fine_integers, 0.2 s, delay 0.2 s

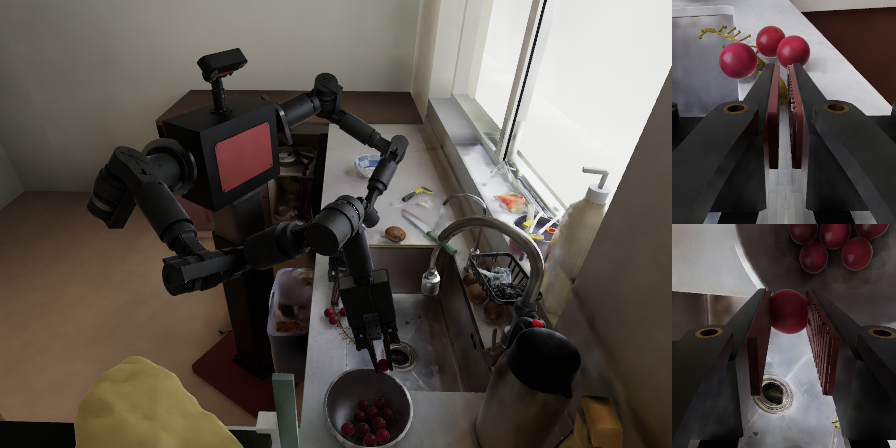R 709 -329 105, 26 2 -97, -79 -58 -22, 21. L 473 -157 16, 36 -89 -28, -93 -37 0, 5. Camera 929 -826 824, -46 68 -57, 83 56 0
70940,-32910,10482,-26537,13737,-3325,2062,47275,-15660,1610,17298,-11667,12960,461

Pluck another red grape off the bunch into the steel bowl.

73075,-36566,11960,-25502,14980,-3860,1978,47266,-15668,1614,17281,-11685,12964,0
